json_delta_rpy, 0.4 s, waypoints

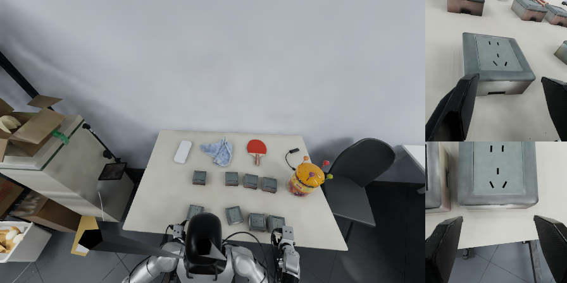R 122 -368 64, 61 -9 -79, -15 -99 -1, 62. L 161 104 60, 86 -44 -27, -39 -89 23, 55. Camera -80 -26 1033, 65 3 -76, 5 -100 0

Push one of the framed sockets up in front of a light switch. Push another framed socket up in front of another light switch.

{"right": {"position": {"x": -0.2, "y": -2.4, "z": -30.5}, "rotation": {"roll": 0.1, "pitch": 0.1, "yaw": 0.0}, "grip": 0.76}, "left": {"position": {"x": -3.7, "y": -4.7, "z": -6.6}, "rotation": {"roll": 4.1, "pitch": 8.4, "yaw": 7.1}, "grip": 0.68}}
